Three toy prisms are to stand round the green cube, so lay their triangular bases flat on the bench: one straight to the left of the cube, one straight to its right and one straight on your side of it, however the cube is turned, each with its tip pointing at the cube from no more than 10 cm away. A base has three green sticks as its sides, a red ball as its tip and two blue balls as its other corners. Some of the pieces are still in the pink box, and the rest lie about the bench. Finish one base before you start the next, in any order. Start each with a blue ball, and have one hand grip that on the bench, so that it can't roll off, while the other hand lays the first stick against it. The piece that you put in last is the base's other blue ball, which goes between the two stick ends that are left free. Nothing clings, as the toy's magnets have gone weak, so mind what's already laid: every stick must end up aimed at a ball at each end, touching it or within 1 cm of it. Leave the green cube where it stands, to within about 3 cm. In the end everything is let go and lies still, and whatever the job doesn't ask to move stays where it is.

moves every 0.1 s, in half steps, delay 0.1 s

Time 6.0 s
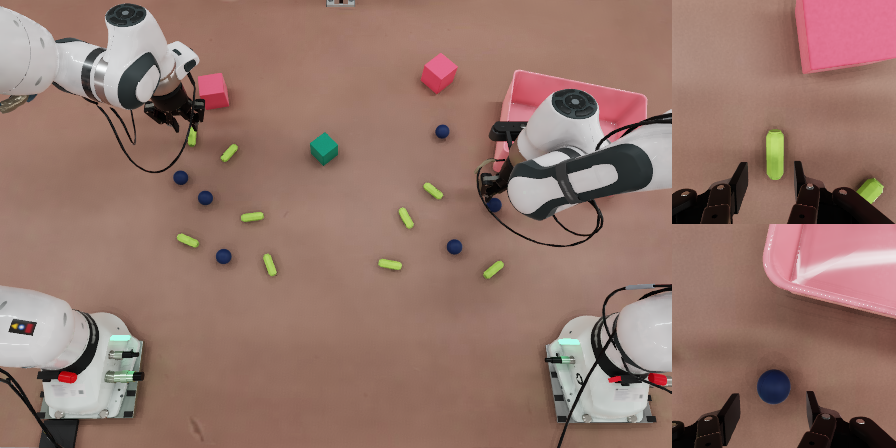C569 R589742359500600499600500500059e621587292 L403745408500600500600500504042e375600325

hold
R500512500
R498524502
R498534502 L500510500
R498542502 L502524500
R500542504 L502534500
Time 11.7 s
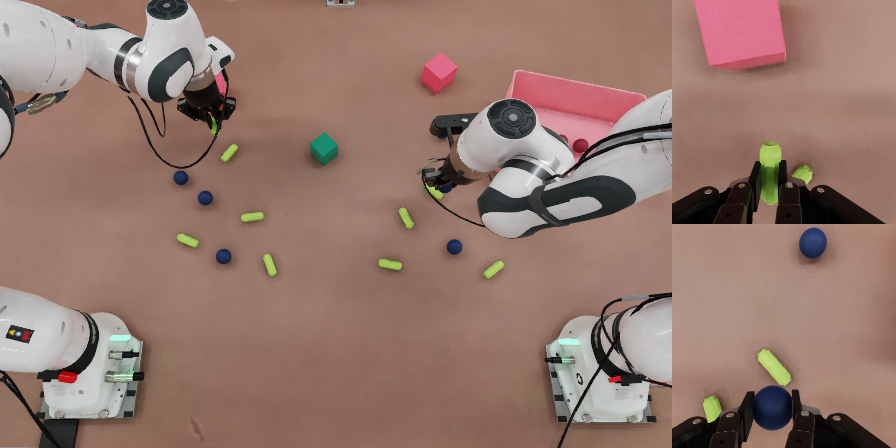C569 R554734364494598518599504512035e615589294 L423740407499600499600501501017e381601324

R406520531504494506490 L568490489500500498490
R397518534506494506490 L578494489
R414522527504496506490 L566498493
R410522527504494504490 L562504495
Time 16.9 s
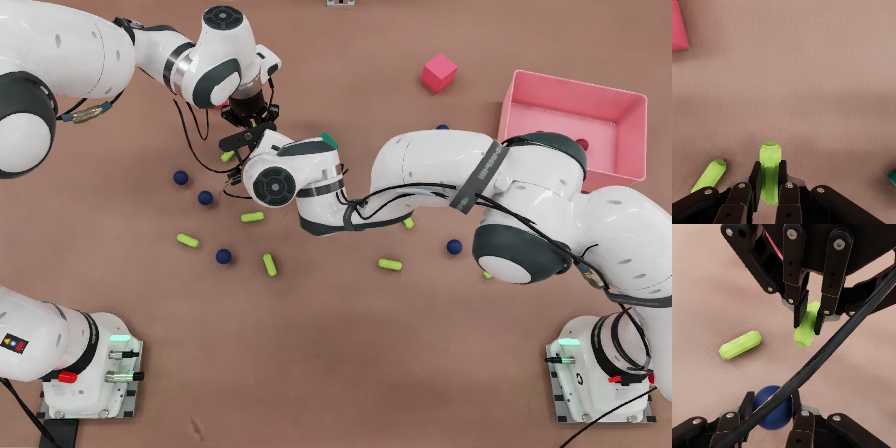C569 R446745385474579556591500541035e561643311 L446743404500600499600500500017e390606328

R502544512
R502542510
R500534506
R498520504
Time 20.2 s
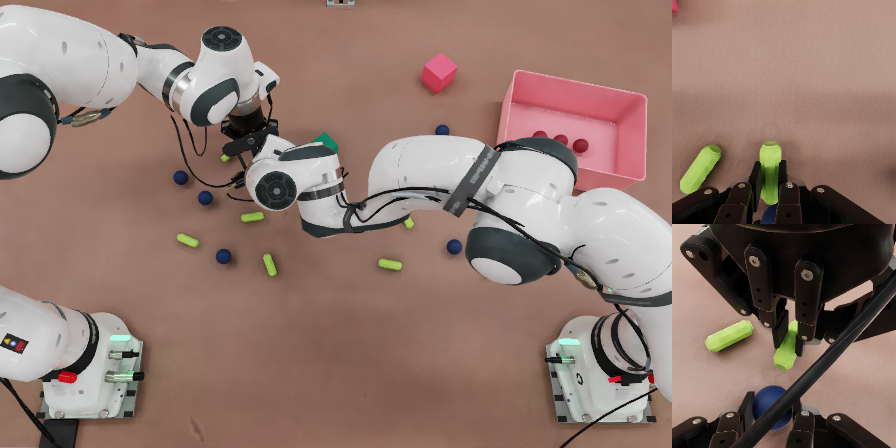C569 R447751386476579556591499541035e560647312 L445749398501600499600499501017e390606327

R494508502 L506518494
R494508502 L506520494
R494508502 L504520496
R494508502 L504520496
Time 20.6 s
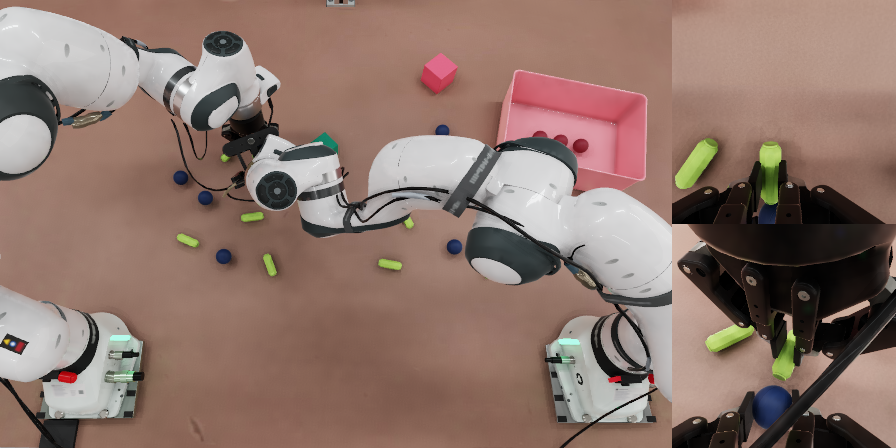C569 R446751386475579556591499541035e560647312 L446750396500600499600500502017e390606327

R496508502 L506520496
R498508500 L506518498
R500508500 L506518498
R500508498 L506518498
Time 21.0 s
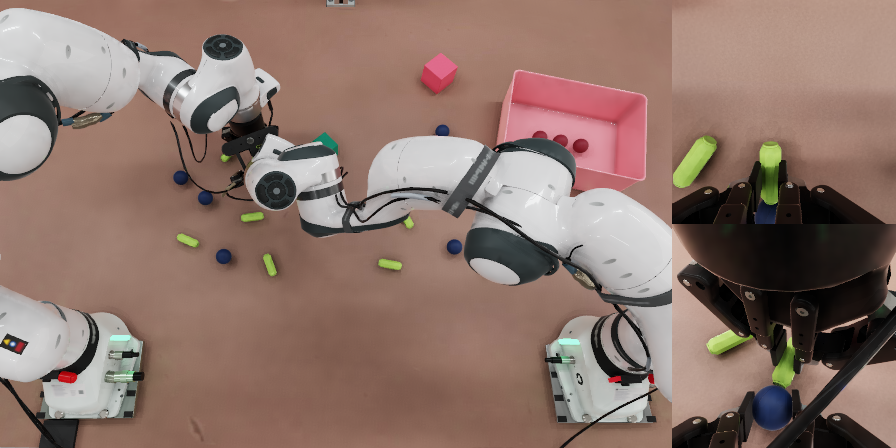C569 R446751386475579556591500541035e560648312 L446751395501600499600499502017e390606327

R500508498 L506516498
R500508498 L506516498
R500508498 L506516498
R500508498 L506516498
R500508498 L506516498
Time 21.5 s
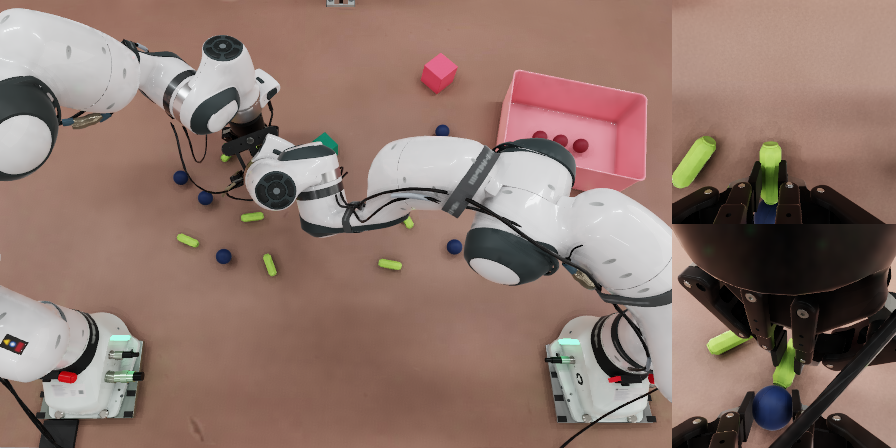C569 R446751386475579556591500541035e560648312 L446751395501600500600499502017e391606327

R500508498 L504516498
R500508498 L504514498
R502508498 L504510498
R502508498 L504506498
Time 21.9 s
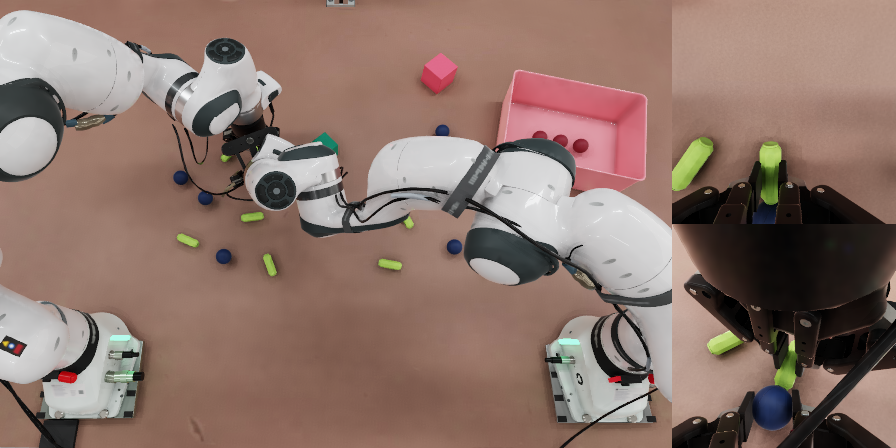C569 R446751386475579556591500541035e560648312 L446753395500600500600500502017e392607327

R502508498 L502502498
R502508500
R502508500
R502508500 L500496500
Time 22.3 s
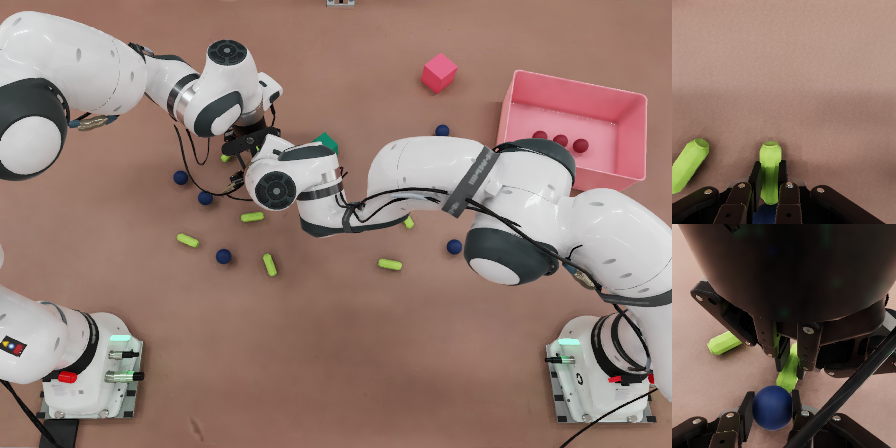C569 R446751386475579556591500541035e560648312 L446754395500600500600500502017e392608328

R502508500 L500496500
R502508500 L500498500
R502508500 L500500498
R502508500 L500502498
R502508500 L500504498
R502508500
R502508500
R502508500
R502508500
R502508500 L500502500500500500518
R502508500 L500502500500500500518
R502508500 L500502500500500500518
R502508500 L500502500500500500511
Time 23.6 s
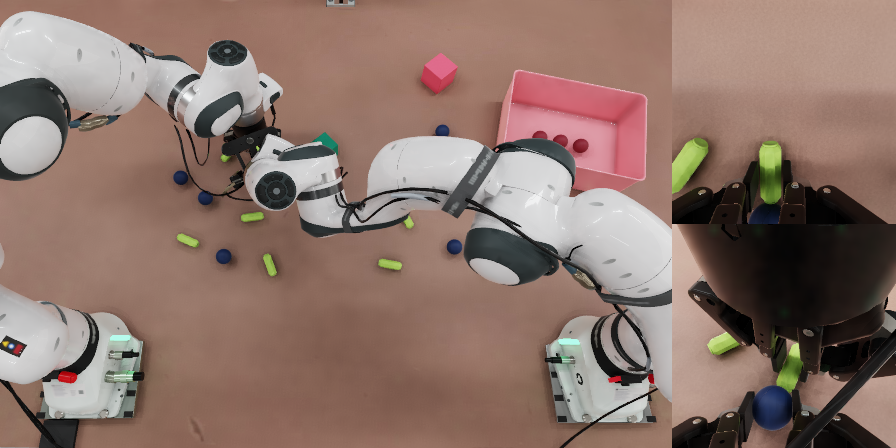C569 R446751386475579556591500541035e560648312 L446754395500600499600500502030e392608328

R502508498 L498496506
R502508498 L496490510
R504508498 L496490510
R504508498 L496490510
R504508498 L496492510
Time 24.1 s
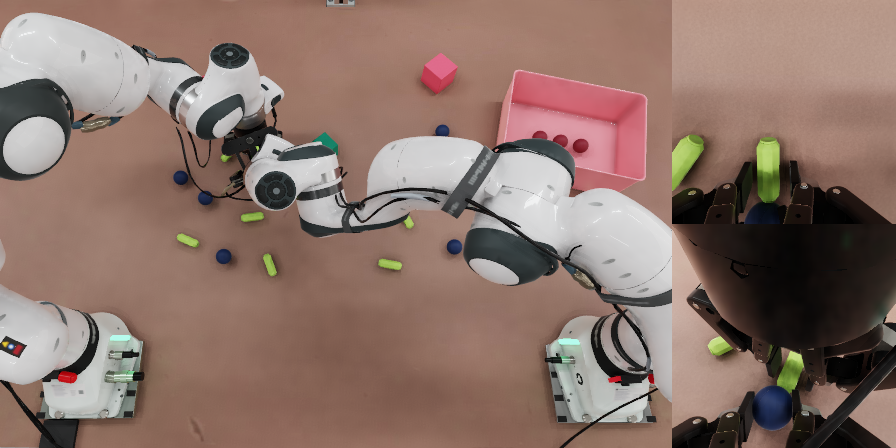C569 R445751386475579556591500541035e560648312 L447755394499600499600501502035e393608329

R504508498 L498492506
R504508498 L498494502
R504508498 L498496500
R504506498 L498496498
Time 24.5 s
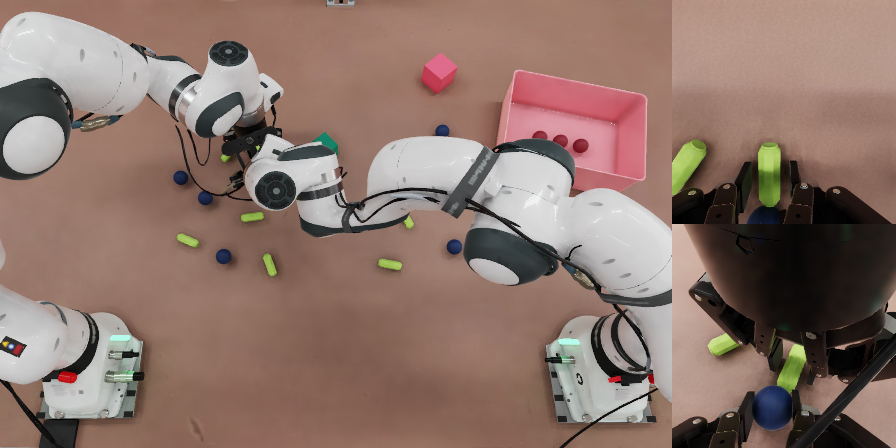C569 R445751386475579556591500541035e560648312 L446755395500600499600500502035e393608329

R504504498498500500523 L498496498
R504502498498500500523 L498496498
R504502498498500500523 L500496498
R502498498498500500517 L498496496
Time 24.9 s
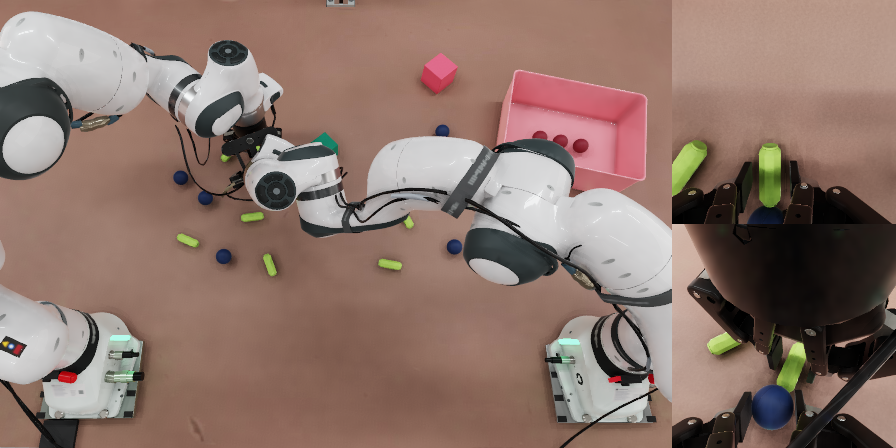C569 R446752386475579556591500541046e560648312 L446755395500600499600500502035e392608329

R500488500500500500505 L498498496
R498476502 L498500496
R498456502 L498500494
R498438500 L498500494
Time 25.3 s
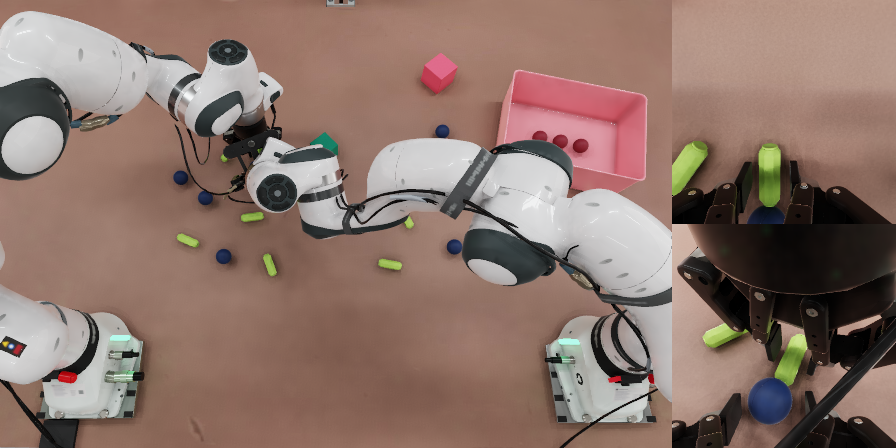C569 R446754386475579556591500541057e560649312 L446754396500600500600500502035e392608328

R512420480500500498500 L498500496
R527408460498498496500
R535414447496498492500
R567424451494496486500
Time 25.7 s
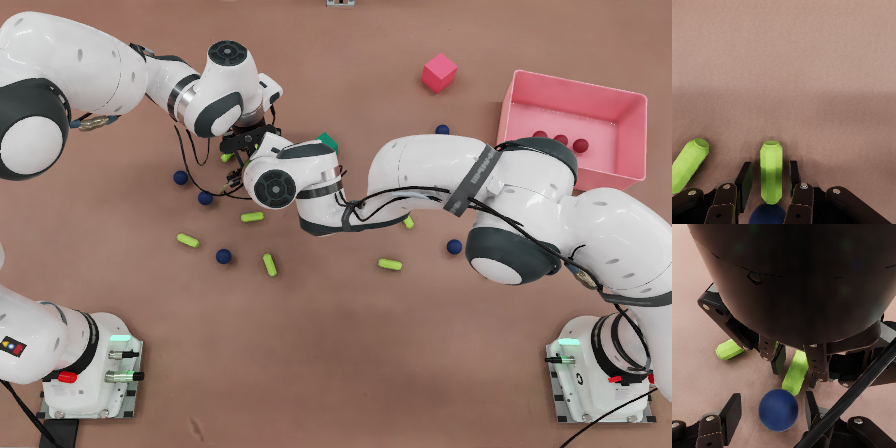C569 R445747385473578556591501542057e560645311 L446754395500600499600500502035e392608328

R595434461494492480500
R618444472492490476500
R608452478492492478500
R612454482490490478500 L502490500
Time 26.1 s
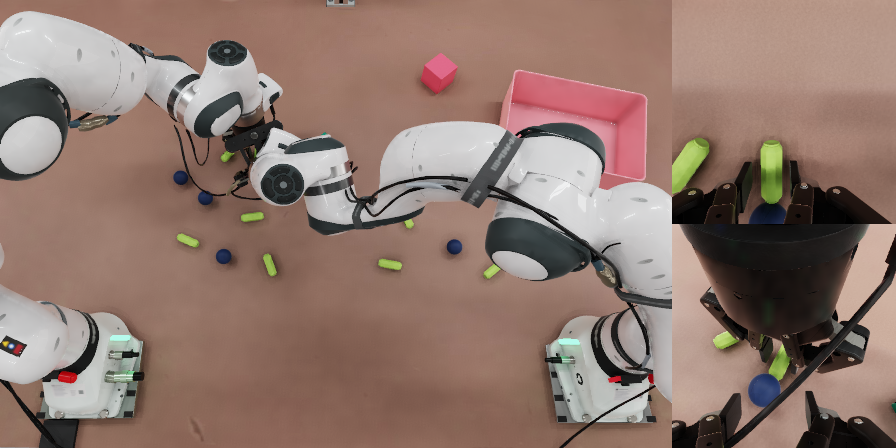C569 R452741383476581554590497544057e564634310 L446754395500600499600500502035e392608328

R616458482490488478500 L502480500
R622458484488488476500 L500472502
R606462482488490480500 L498472500
R606460480488490482500 L498462506
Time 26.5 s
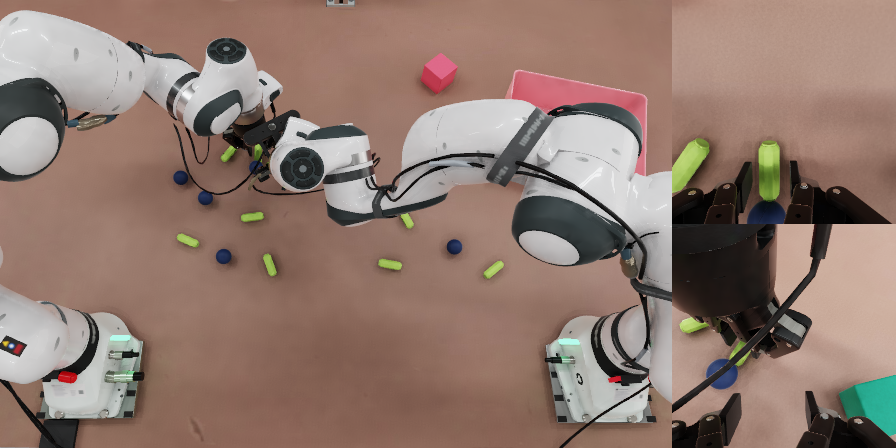C569 R465739385481584551588491547057e570625312 L447752396500600501600500502035e392607327

R610460480486488480500 L498452512
R618460480486486478500 L500442518496496500500
R602462480488488482500 L502450518
R606460480488488482500 L510460486496492500500
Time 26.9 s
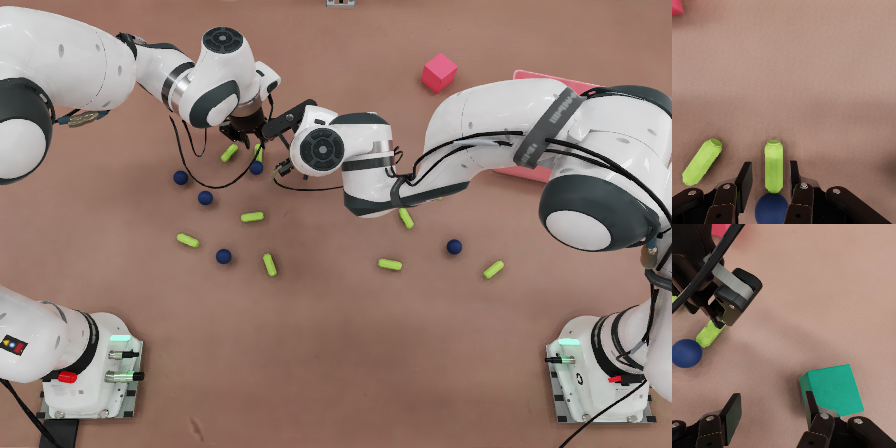C569 R477737386485587547585487552057e577619314 L446746398500600502600500502035e390604325

R610460478486488482500 L515470452494490500500
R618460478486488480500 L521476424494486498500
R602460478488490482500 L519480426494484498500
R606460478488488482500 L515482418496484500507
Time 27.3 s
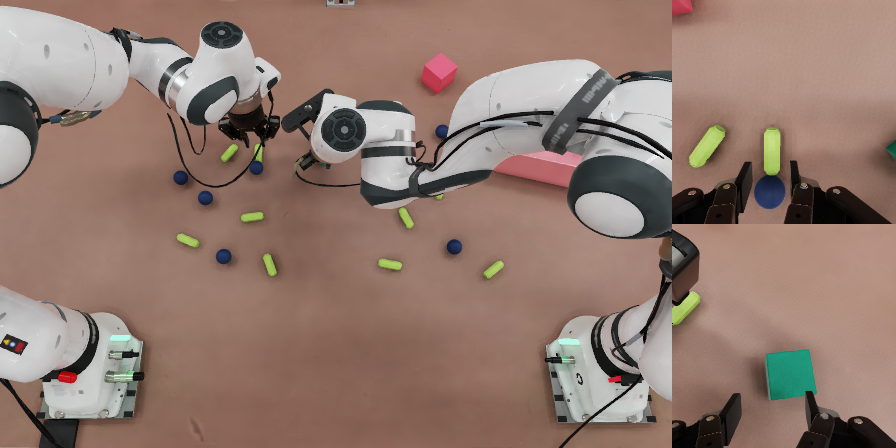C569 R489735388488590542581484556057e584613315 L447741394500600501600500503035e389601321

R610460476488488480500 L515486414498482500507
R620460478486486478500 L517490406498480498507
R604462478488488482500 L517492422498484498500
R606460478488488482500 L517492422498484496500
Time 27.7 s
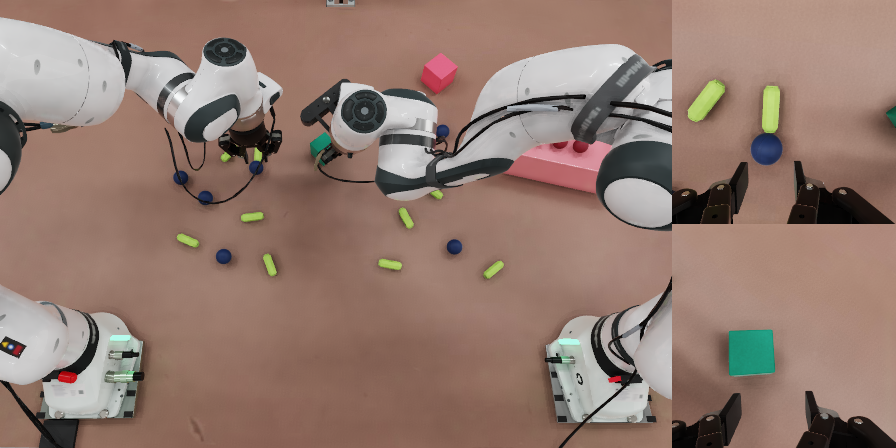C569 R501733390493592538577481561057e590608315 L448740382499600500600501508042e388598315

R608462476486488482500 L517492420500482496500
R616462476486486480500 L519492412500480496500
R600464474488488484500 L517492426500484496500
R604462474488488484500 L517490422498484496500
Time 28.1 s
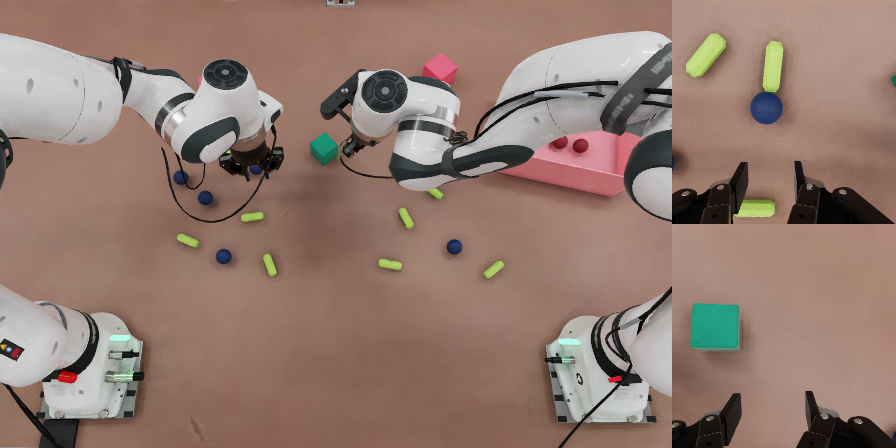C569 R513731392498594534573479565057e596604315 L450740371499600500599501513042e388595310

R608462474486486484500 L517488422500482496500
R616462474484484482500 L519490414500480498500
R598462474486486484500 L519490426500482498500
R600462474486488484500 L519488424500484496500
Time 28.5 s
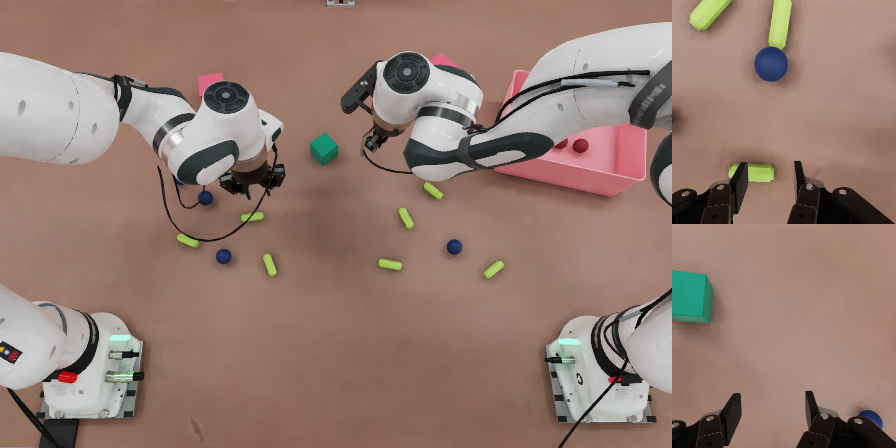C569 R525729394502596529568477570057e601601313 L451740360499600500598501518042e387592304

R602464472486486484500 L519488422500484496500
R610464472484484484500 L519488414500482496500
R596466471486486486500 L517488428498484496500
R598464470486488486500 L519488424500482496500
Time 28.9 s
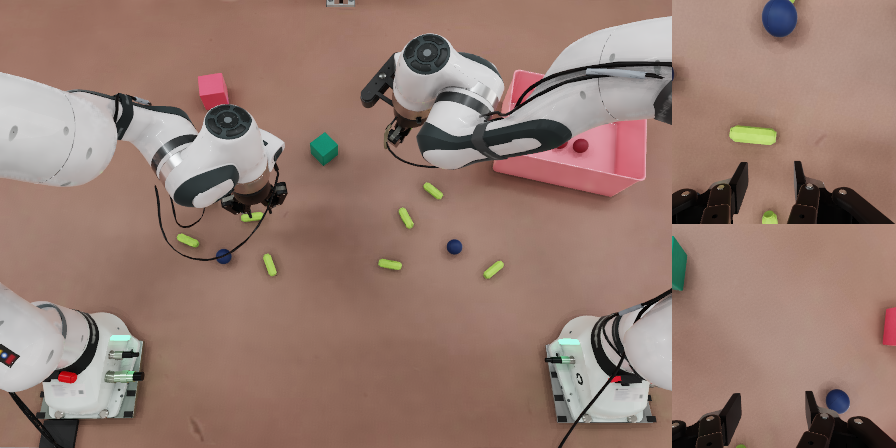C569 R538726396507597524563477574057e606598312 L452740348499600500597501523042e387591299

R602464470484486486500 L519490422500482496500
R608464470484486486500 L523492414500480496500
R592466471486486488500 L521490428500484496500
R594464471486486488500 L519492434500484496500
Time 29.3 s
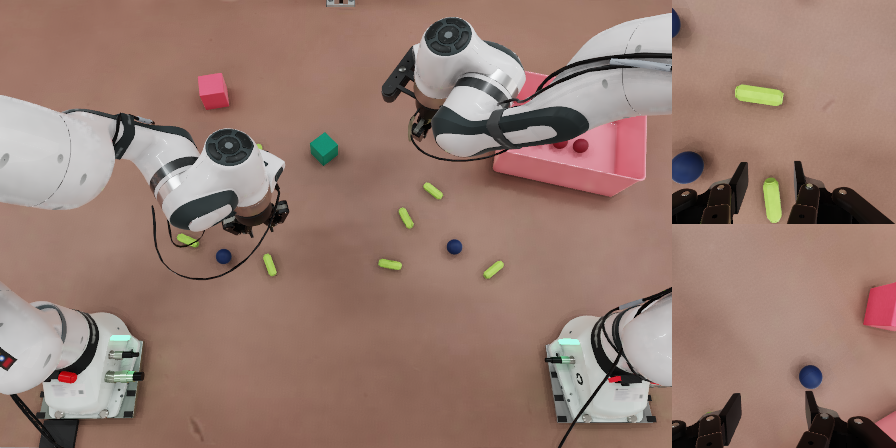C569 R550724398512597520558477578057e610596310 L454740337499600500596501528042e386589294

R596464469484486488500 L519496438500484496500
R606464470482486488500 L519500434498484496500
R590466469484488490500 L519500446498486496500
R592466471484488490500 L517504458498488496500
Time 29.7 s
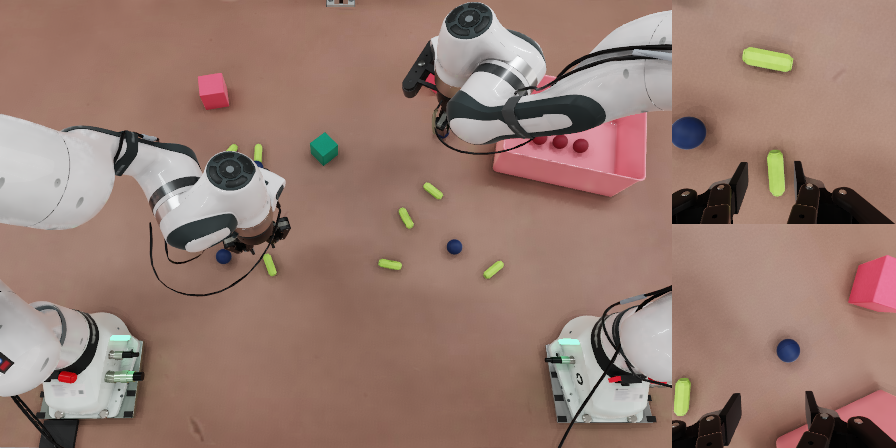C569 R562722399516597515552478582057e613595309 L454741328499600500595501532042e386588291

R596466471482486488500 L516506472500490496500
R604466470480484488500 L516512478500490496500
R586466471484486492500 L518510482500490496500
R586466473484488492500 L518508486500492498500
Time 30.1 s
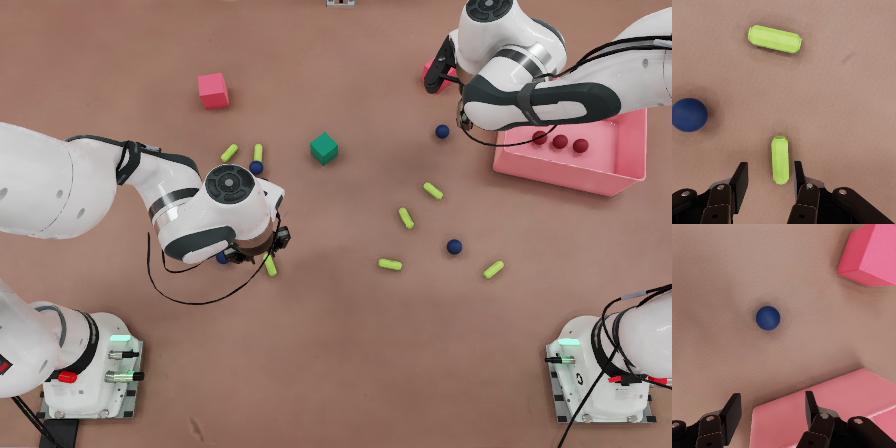C569 R575720401522597510547480586057e616594308 L454743324499600500594501534042e386588291

R588466471482486492500 L518506492500494498500
R598464470480486490500 L520504494
R580466471482488494500 L520504496
R580464473482488494500 L518504496
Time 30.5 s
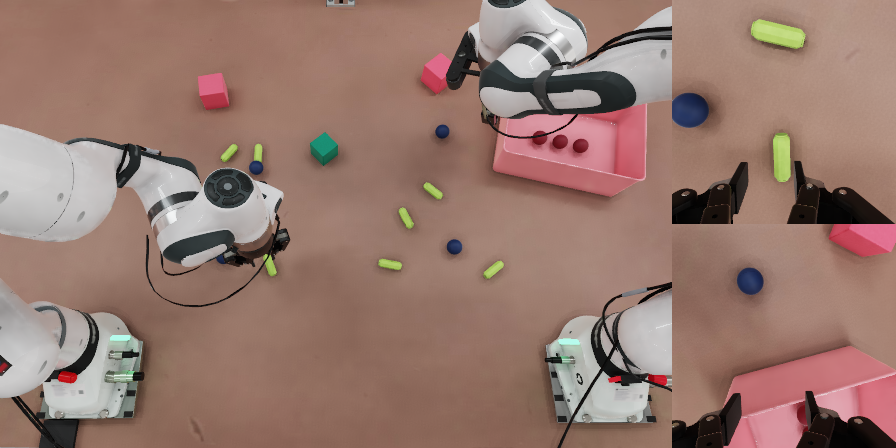C569 R588719402526596506542483589057e618593307 L455743323500600500594500535042e387588290

R582464475482486494500 L516504496
R590462477480486492500 L512504500
R574464477482488494500 L510504504
R578474481482488494500 L508504506
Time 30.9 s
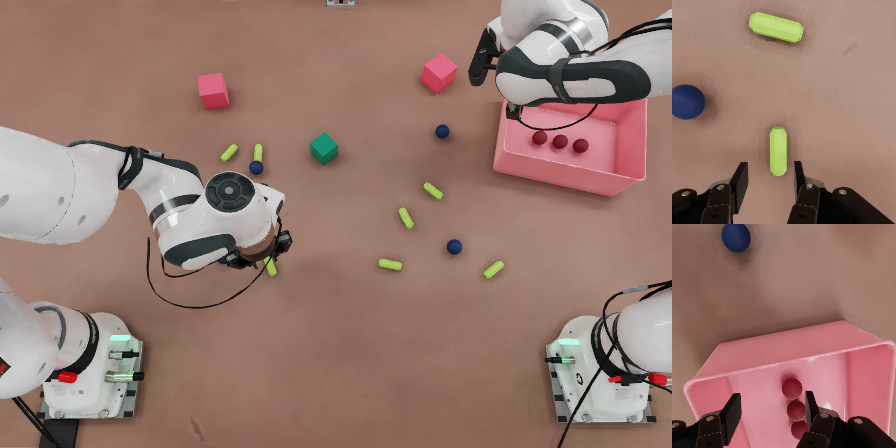C569 R600717403530595501537488592057e620592307 L456743322500600501593499536042e387589290

R580484481482486492500 L506504506
R590494483480484492500 L504504502
R574496485482486492500
R564520487484486494500
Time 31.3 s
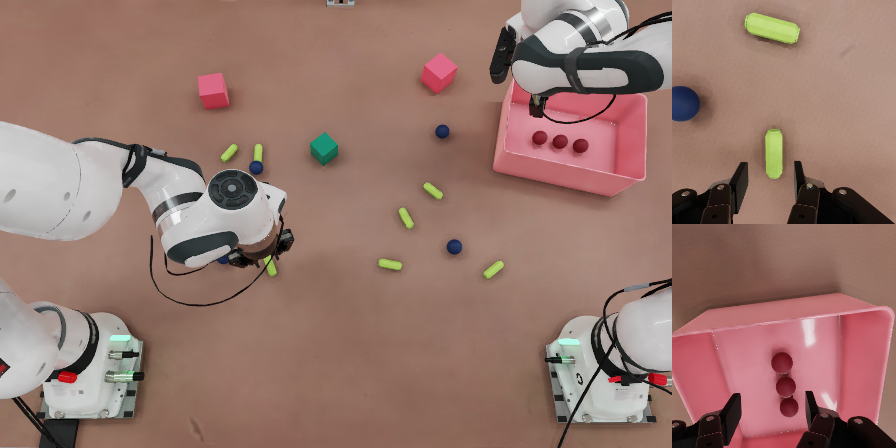C569 R612716403533594496533492594057e622593308 L457743323500600500593500537042e388589291

R556544489484488494500
R554564489484488494500
R540554491488488496500
R528556494490490498500
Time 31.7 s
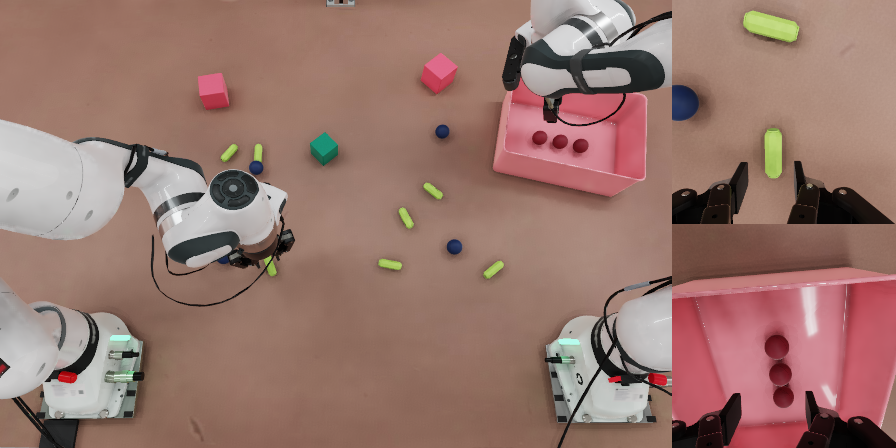C569 R620723403536593492530497595057e623595312 L457744323500600500593500537042e388589292

R516548494492490498500
R510542494494492500500
R508536494496492500500
R508530492496494500500
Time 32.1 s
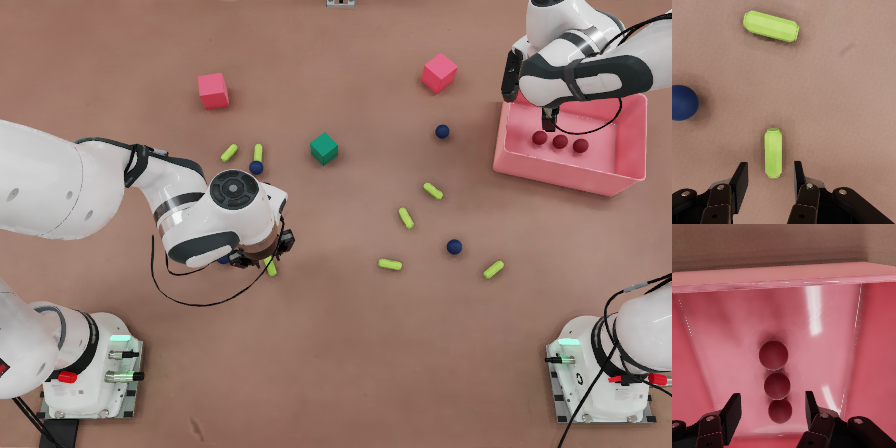C569 R623732403537592490528499596057e623598318 L457744323500600500593500537042e388589292

R506514492
R504510490
R504506492
R504506492
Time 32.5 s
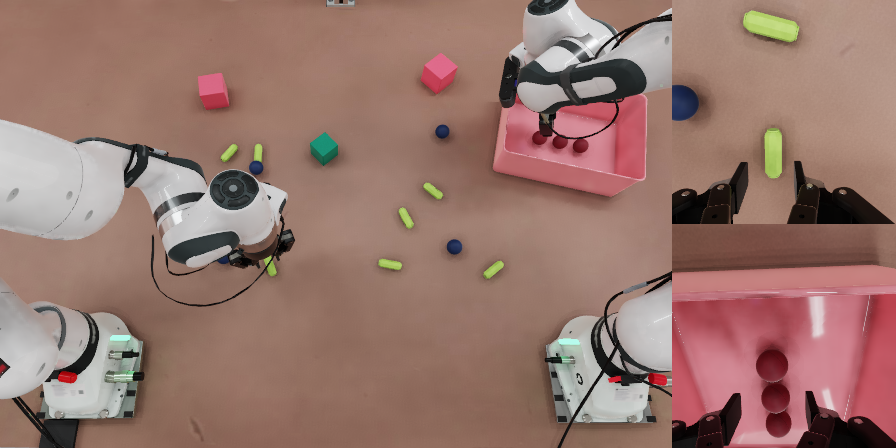C569 R623737404537592490526500596057e623600321 L457744323500600500593500537042e388589292

R504508490
R504510490
R504512490
R504506490
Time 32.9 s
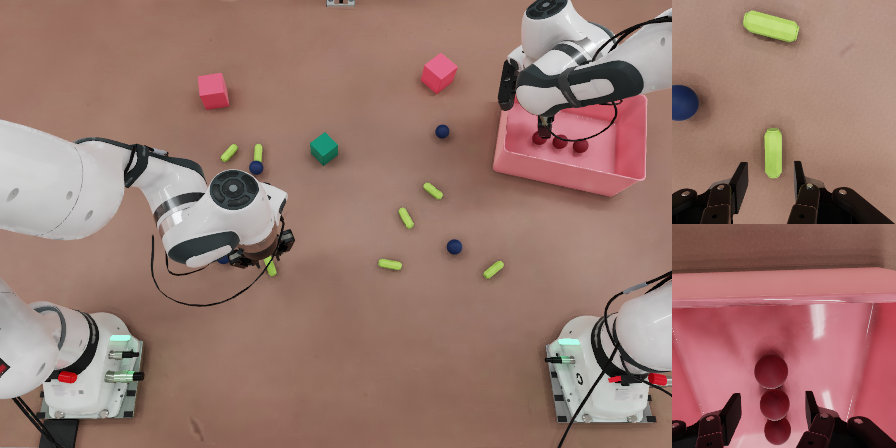C569 R623739404537592490526500597057e623601322 L457744323500600500593500537042e388589292

R504500490
R504492490
R502490490
R502488490
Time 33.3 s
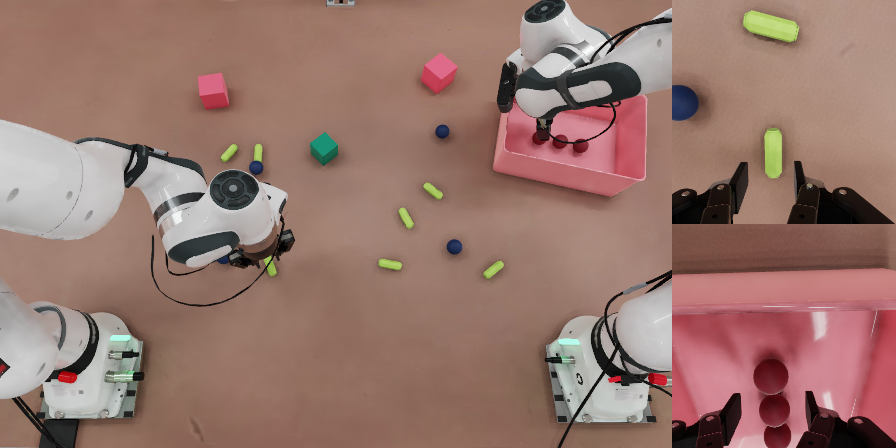C569 R623741404537592490526500597057e623602323 L457744323500600500593500537042e388589292

R502488490
R502488490
R502488490
R502490490
R502492488 L496500498
R500496490
R500498492
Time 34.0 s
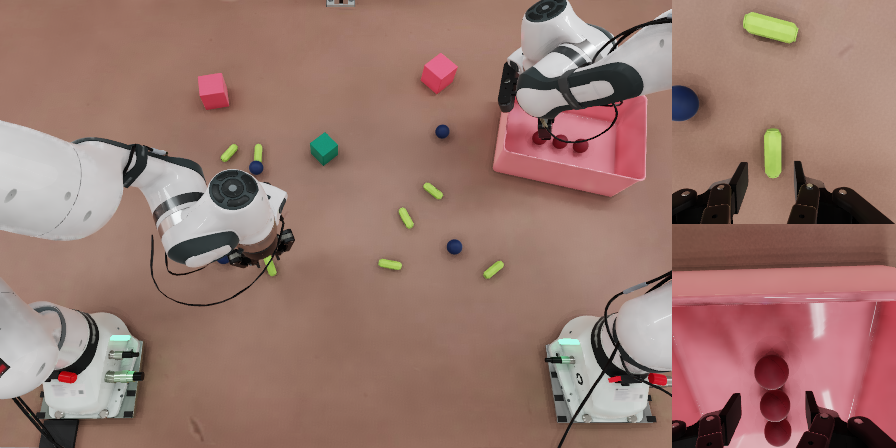C569 R624740403538592490526500597057e623601322 L457743323500600500593500537042e388589291

hold
hold
hold
hold
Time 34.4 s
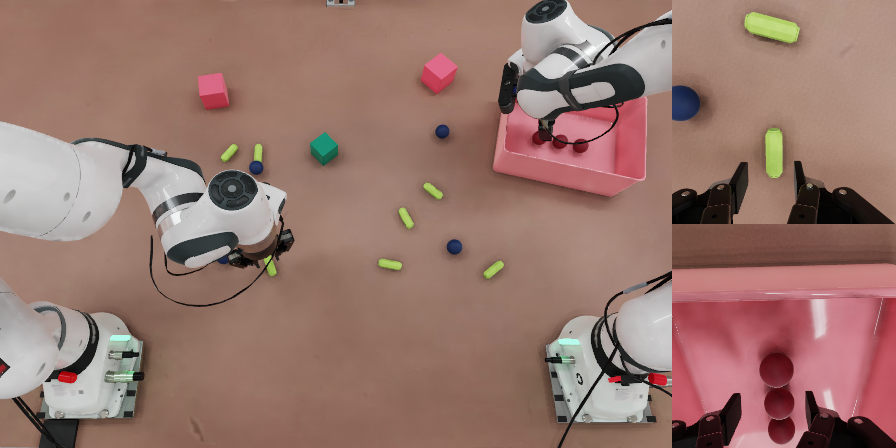C569 R624739402538592490526500597057e623600321 L457743323500600500593500536042e388589291

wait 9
L502514502
L502528502
L502540502
L504552502
L508556502
L512558500496496498500
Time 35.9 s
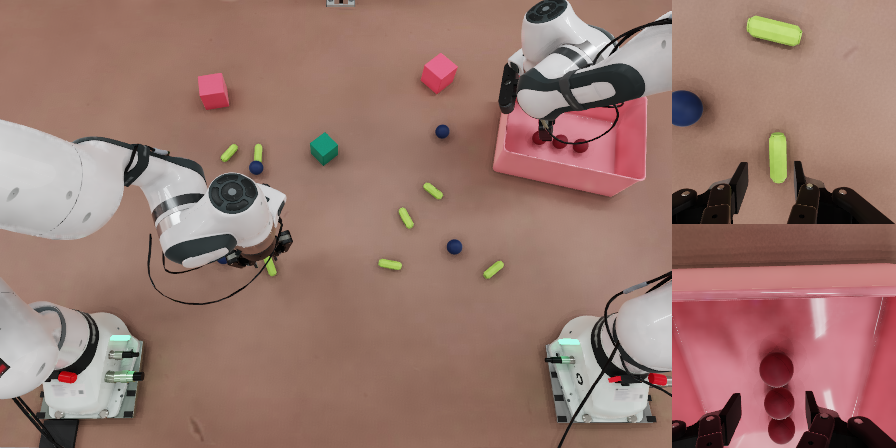C569 R624739402538592490525500597057e623600321 L455745323499600502594500535042e388589292

L514554498496496498500
L516548498496496498500
L518542498
L520538500
